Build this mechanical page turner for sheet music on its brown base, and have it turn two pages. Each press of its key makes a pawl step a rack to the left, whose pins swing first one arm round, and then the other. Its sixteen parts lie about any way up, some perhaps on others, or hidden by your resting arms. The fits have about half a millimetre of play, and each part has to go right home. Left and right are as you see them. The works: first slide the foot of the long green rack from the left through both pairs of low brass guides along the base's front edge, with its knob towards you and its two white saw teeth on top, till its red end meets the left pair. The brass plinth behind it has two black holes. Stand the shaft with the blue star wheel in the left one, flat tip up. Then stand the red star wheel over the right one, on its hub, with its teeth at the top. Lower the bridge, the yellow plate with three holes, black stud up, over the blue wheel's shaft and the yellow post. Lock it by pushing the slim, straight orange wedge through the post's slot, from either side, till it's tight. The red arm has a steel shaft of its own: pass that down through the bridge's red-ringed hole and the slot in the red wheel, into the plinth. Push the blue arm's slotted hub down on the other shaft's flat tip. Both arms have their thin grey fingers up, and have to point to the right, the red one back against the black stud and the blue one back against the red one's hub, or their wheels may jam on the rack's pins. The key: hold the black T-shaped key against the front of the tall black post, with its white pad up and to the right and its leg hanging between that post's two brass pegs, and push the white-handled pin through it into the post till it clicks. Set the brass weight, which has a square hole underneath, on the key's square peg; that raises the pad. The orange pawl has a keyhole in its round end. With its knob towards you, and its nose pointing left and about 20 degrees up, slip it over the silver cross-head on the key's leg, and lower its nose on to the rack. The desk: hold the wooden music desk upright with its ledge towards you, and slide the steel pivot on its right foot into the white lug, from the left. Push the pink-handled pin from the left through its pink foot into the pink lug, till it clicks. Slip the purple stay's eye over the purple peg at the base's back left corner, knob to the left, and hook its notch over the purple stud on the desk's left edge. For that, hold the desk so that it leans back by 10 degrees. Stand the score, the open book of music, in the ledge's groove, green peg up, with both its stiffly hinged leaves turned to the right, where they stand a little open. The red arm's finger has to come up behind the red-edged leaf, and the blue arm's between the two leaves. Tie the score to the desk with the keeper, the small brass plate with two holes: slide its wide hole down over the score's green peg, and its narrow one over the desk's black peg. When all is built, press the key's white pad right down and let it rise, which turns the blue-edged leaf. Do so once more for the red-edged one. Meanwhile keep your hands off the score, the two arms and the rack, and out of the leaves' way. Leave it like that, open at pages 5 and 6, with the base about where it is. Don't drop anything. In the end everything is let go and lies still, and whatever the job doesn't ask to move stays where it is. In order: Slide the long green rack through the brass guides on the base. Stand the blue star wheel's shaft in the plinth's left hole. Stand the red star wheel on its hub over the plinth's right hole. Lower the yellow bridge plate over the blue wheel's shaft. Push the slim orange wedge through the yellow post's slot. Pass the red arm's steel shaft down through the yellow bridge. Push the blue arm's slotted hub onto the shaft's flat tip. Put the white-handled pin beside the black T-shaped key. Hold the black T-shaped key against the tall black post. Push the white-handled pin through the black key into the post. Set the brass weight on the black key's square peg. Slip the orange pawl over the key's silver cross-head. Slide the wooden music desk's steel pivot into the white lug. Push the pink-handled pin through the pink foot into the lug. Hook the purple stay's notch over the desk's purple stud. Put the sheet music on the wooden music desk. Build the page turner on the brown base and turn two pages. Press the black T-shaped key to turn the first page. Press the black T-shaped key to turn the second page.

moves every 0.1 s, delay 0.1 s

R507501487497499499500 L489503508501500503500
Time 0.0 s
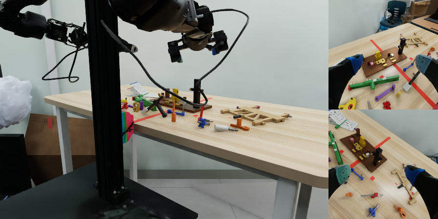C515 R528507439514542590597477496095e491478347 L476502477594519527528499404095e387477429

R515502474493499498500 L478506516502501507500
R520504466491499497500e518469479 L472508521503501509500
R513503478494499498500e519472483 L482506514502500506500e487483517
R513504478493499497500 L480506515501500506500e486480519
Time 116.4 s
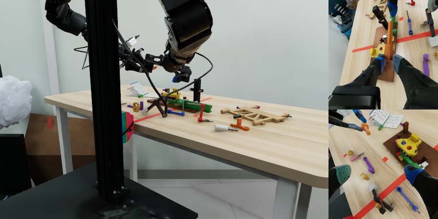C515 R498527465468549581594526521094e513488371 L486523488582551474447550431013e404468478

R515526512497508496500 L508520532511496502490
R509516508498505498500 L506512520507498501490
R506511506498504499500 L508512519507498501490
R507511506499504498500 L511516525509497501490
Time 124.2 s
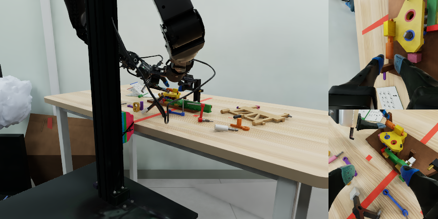C515 R507535468482557580598514512060e512489374 L505544508579560511451573452019e428481476

R516486485498496489460 L490493497
R518485479496494486472 L486489497
R515489483497496489488 L488493499
R512490485497495489500 L496498498
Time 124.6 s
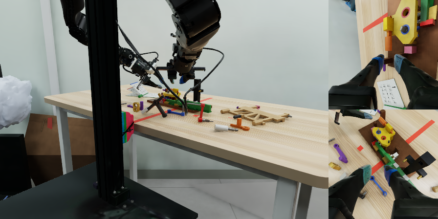C515 R513531462487562577599500517021e518485369 L501541508579561511451573452019e422480477

R514491479495493485500 L501500498
R516492474495493482500
R512494475495492483500
R509499476495492483500
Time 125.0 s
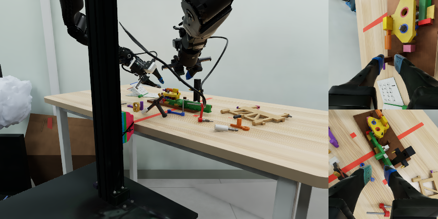C515 R519527453495569572594478527020e522478363 L501540507579560510451573452019e421479477

R508501477495493483500
R504505477494493484500
R503507477494493484500
R501509478494493484500
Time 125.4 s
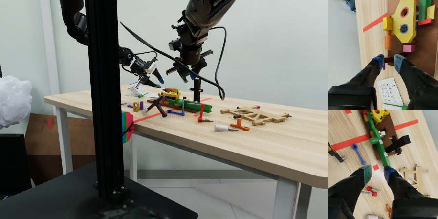C515 R523528445507573568582458538020e524472358 L501541507579560510451573452019e421479477

R500510478494492483500
R499511479495492484500
R499512480494493484500
R499512481494493484500e494500494
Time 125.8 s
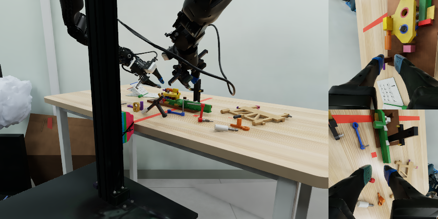C515 R523531438517575564567444548020e524470356 L501541507579560510451573452019e421479477

R498511482495493484500
R498512483494494484500
R497511487495494486500
R497508491496496492500
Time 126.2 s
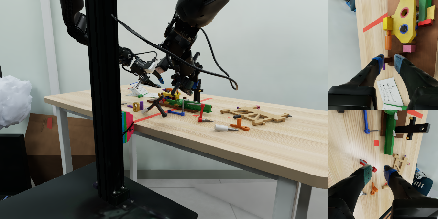C515 R524536431530573561544432559020e522470354 L501541507579560510451573452019e421479477

R498506492496496491500
R500506493497496489500
R497508491496496491500
R498507492495495489500
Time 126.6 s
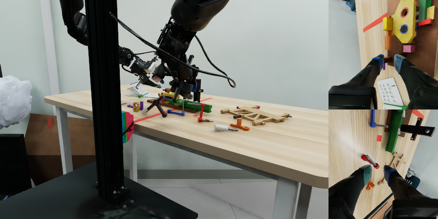C515 R524537429536571560532430563020e521471354 L501541507579560510451572452019e421479477

R499506493495494486500
R498506494496496491500
R499505495496496490500
R501504496495494485500
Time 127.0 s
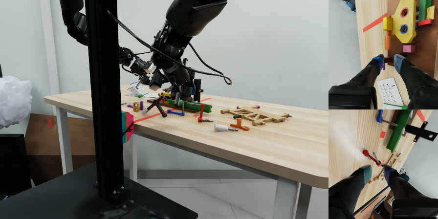C515 R524539427544567560516429568020e519473354 L501541507579560510451572452019e421479477

R499505496496496491500
R499503497498499498500
hold
hold
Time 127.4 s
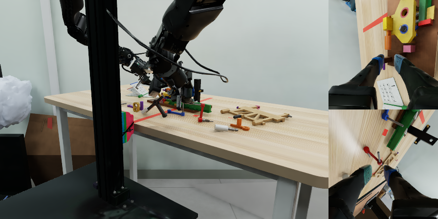C515 R524540426548565559506430571020e518475355 L501541507579560510451572452019e421479477

hold
R503504504
R505507507
R506506509
R505503505
R504503504
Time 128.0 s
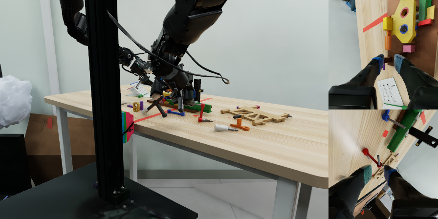C515 R525542428548565559505431572020e518476357 L501541507579560510451572452019e421479477

R504505504
R505505505
R505505505
R505504506
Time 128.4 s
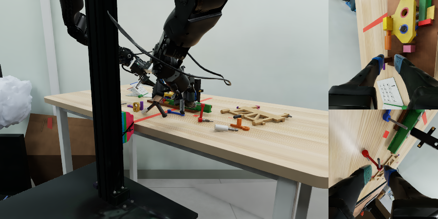C515 R526544429548565559505431572020e518477358 L501541507579560510451572452019e421479477

R503502504501501501481
R502500502501501501481
R501500501501500500494
hold
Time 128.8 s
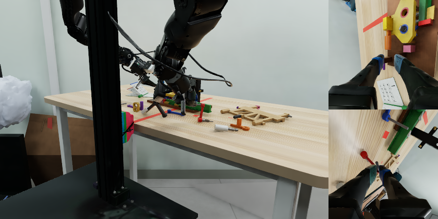C515 R527544430548565559506431572003e518478358 L501541507579560510451572452019e421479477

hold
hold
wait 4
R499495501503504507498
R497490503506509513498
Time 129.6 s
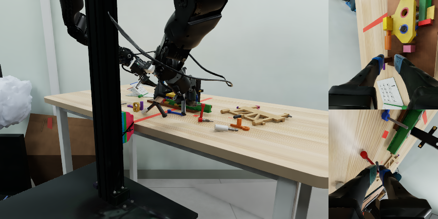C515 R528544431547565559510429570003e518478358 L501541507579560510451572452019e421479477

R495484506508510515498
R496480506508510514498
R496476509508510514498
R495474511508510514498
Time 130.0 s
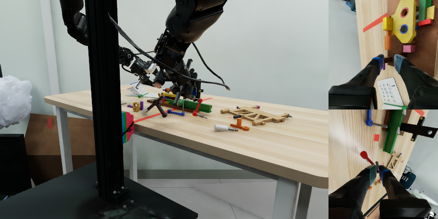C515 R525539433542569560533427560003e518477357 L501541507579560510451572452019e421479477

R494473514508510514498
R494474515508510514498
R494475519508509514498
R493476522509510514498
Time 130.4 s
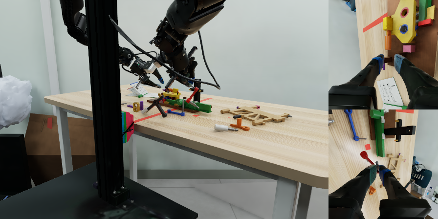C515 R522528439535571561559433545003e517477358 L501541507579560510451572452019e421479477

R494477526509510514498
R494481527509510514498
R497486530509510513498
R496491531508510514498
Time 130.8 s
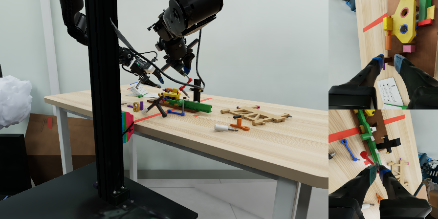C515 R519522449530570565576441529003e515483362 L501541507579560510451572452019e421479477

R498496532508511514498
R499499533508511515498e483519527
R499504531507511515498
R500506531508511514498
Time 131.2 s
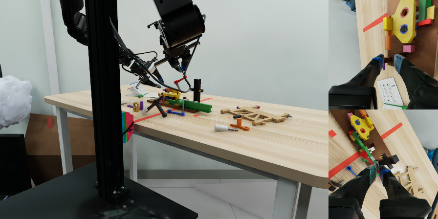C515 R517521462524569568590457511003e510490372 L501541507579560510451572452019e421479477

R500505518504506508498
R501505515504506508498
R501506517505507510498
R500506517504507509498
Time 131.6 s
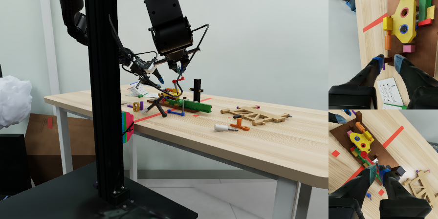C515 R517523471521566572596471499003e505494379 L501541507579560510451572452019e421479477

R501506513504506508498
R501505512504506508498
R502505509503506507498
R500503508503504506498
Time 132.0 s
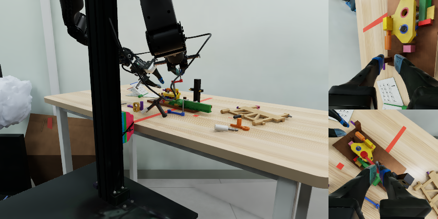C515 R516525476520565574598483489003e502495384 L501541507579560510451572452019e421479477

R501502505502503504498
R501502505503504506498
R501502506505506508498
R501503506504507509498
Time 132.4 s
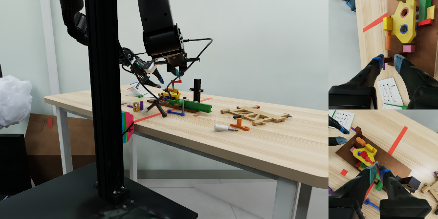C515 R516526480518562576598493482003e500496386 L501541507579560510451572452019e421479477

R500504504503505507498
R500502501501502503498
R500502499
hold
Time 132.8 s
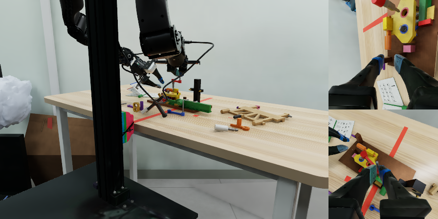C515 R517527481518561577598499478003e499496387 L501541507579560510451572452019e421479477

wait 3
R500503499500499500498
R500506498500498500498
R501507498
R501504498
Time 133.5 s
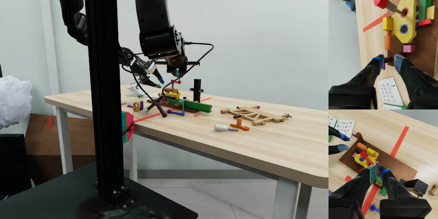C515 R516528481517561577598500479003e499496387 L501541507579560510451572452019e421479477

R502502498
R502501498
R501501498
hold
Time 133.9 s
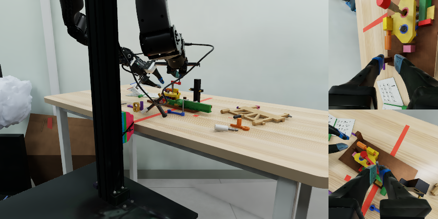C515 R516528481517561577598500479003e499496387 L501541507579560510451572452019e421479477

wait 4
R501500501
R501500502501499500498
R500502502
R499506500
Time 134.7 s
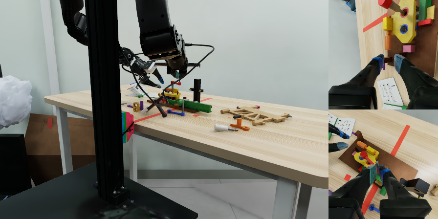C515 R516529481516561578598500480003e499496386 L501541507579560510451572452019e421479477

R499507500
R498507500499499500498e506499500
R498507501e507499501
R500507501
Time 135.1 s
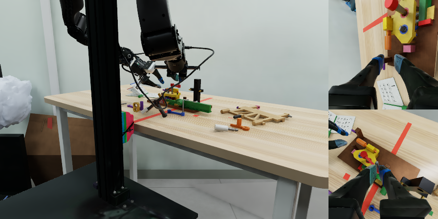C515 R516532481515561578598500480003e500496386 L501541507579560510451572452019e421479477

R500507501
R500507500
R499507501
R499508501
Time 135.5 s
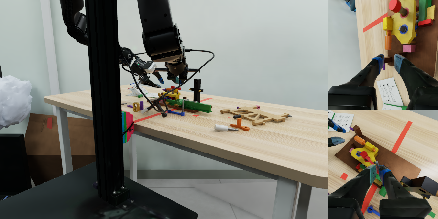C515 R516534481516561578598500480003e500496386 L501541507579560510451572452019e421479477

R499508500
R499507500
R498508501
R498508501
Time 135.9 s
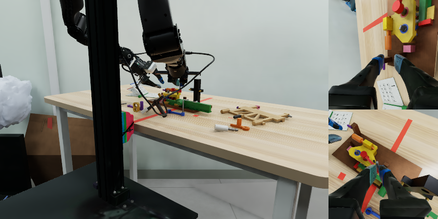C515 R517537480516561578598500480003e500496387 L501541507579560510451572452019e421479477

R498508500e505499502
R499508500e506499502
R498508501
R498505501
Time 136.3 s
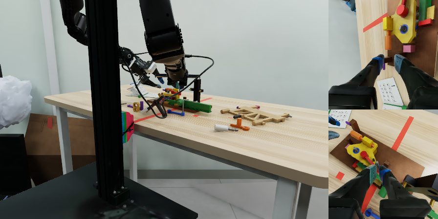C515 R516539481516561578598500480003e501495387 L501541507579560510451572452019e421479477

R498503500
R498503499
R498503499
R498502500
R498502500
R498503499
R498503499
R501502500499497500498
R500500500500500500498
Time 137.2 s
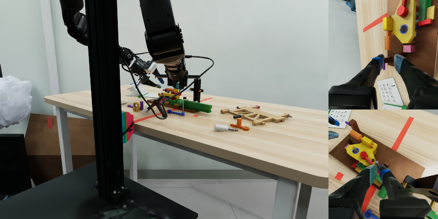C515 R517539481516560578598500481003e502495388 L501541507579560510451572452019e421479477

R500500500500500500498
hold
hold
hold
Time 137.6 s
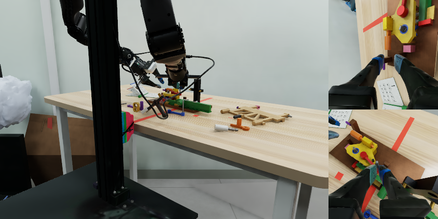C515 R517539481515560578598500481003e502495388 L501541507579560510451572452019e421479477

R502499501500496500498
R503500502500492500498
R504500502500490500498
R504500502500490500498
R502500501500494500498
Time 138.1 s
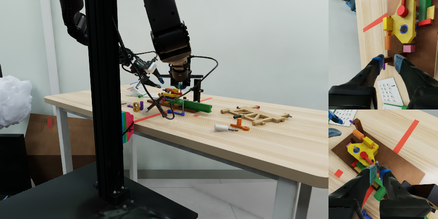C515 R518539482507560580600500492003e505494388 L501541507579560510451572452019e421479477

hold
hold
hold
R500500500500499499514
R500500500500499499507
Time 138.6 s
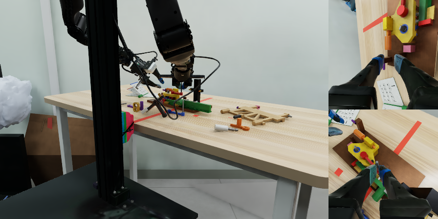C515 R518539482504560580600500495005e507494389 L501541507579560510451572452019e421479477

hold
hold
hold
hold
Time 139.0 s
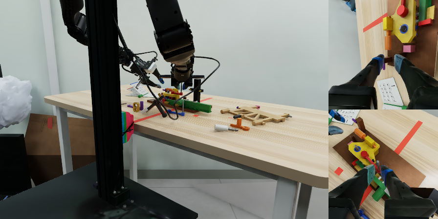C515 R518540482504561580600500496009e507494388 L501541507579560510451572452019e421479477

hold
R500499495
R500498489
R499497482
R498497478
R499498472498498501500
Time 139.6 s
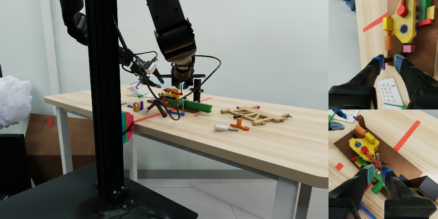C515 R518538477504560580600498497009e508493383 L501541507579560510451572452019e421479477

R499500468495496501500
R501502464495495501510
R499502464496495501510
R500503470497497501506
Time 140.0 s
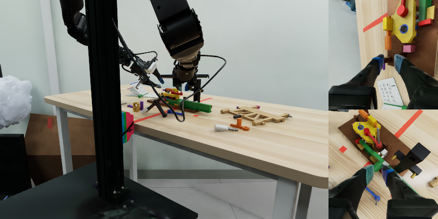C515 R519539462499566575600499503018e510490372 L501541507579560510451572452019e421479477

R499504471497497501500
R499505470497497501500
R500506470496497501500
R498508477497497501500
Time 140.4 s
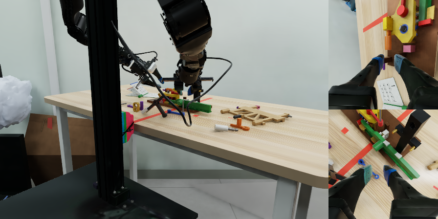C515 R519541452495569572600499507019e511486364 L501541507579560510451572452019e421479477

R499509484
R499510487498499501500
R499510488497499500500
R499507491
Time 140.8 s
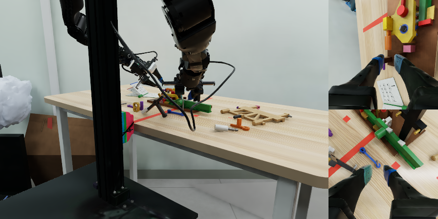C515 R519544446493570571600500510019e512484361 L501541507579560510451572452019e421479477

R499507496
R499508500
R497508502
R496506505
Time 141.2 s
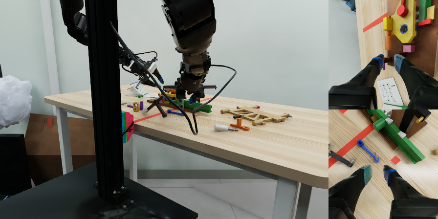C515 R519547444494572569600499510019e512484361 L501541507579560510451572452019e421479477

R497506505
R497503504
R497501502
R497500502
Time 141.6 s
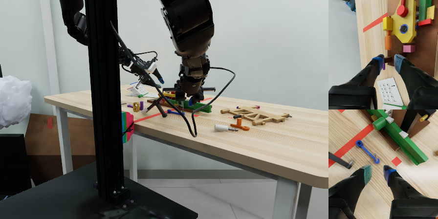C515 R519548445494572569600499510019e511485362 L501541507579560510451572452019e421479477

R497500502
R497500501
R497500501
R498500501
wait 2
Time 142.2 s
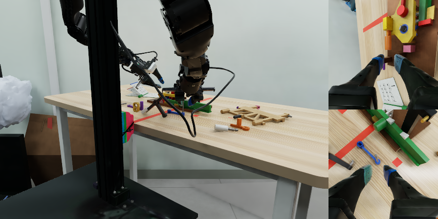C515 R519548445493571570600500510019e511485363 L501541507579560510451572452019e421479477

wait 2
R499505505500499501500
R498508508
R499507509
R500504505
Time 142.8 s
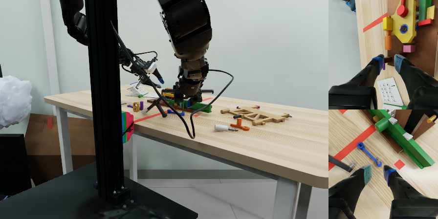C515 R518551447492571570599501511019e511487365 L501541507579560510451572452019e421479477

R501503504
R501504505
R500505506
R500505506
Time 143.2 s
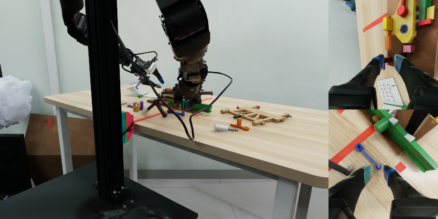C515 R517552449492571570599501511019e511488367 L501541507579560510451572452019e421479477

R501505506
R501503504
R501501502501500500481
R501500501500500500481
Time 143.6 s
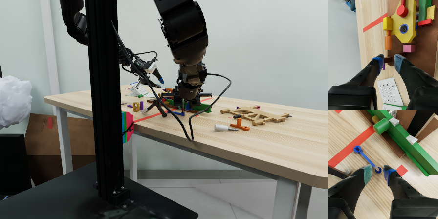C515 R517554450492571570599501511013e510489369 L501541507579560510451572452019e421479477

R501500500500500500494
hold
hold
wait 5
R498486506500507499498 L495495500499506499540
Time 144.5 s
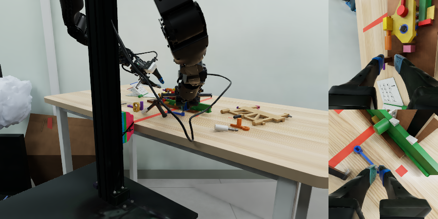C515 R517554451492571570599501511003e510489369 L501541507579560510451572452019e421479477

R496472511500513499498 L491489500498512497540
R494476511502510501498 L491491506500508499540
R494478515502508501498 L491492508501506500540
R496477518500510500498 L493490502500509498530
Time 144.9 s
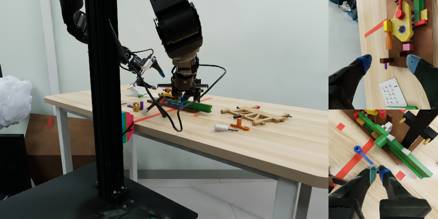C515 R517546454503573569600499497003e507490369 L499537506582557497447573456080e420477479

R492470525502509501498 L491489506500509499514
R493475529502509500498 L493494507501505500500
R495480534502510499498 L498497505
R492483534502510500498 L499500502
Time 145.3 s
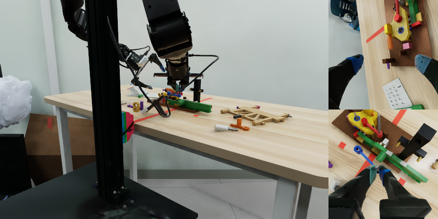C515 R514537465512571569599500483003e503493375 L497534507582557491445573460094e420475480

R494490530501509501498
R497497525500507501498
R498500520500506500498
R498501516500505500498
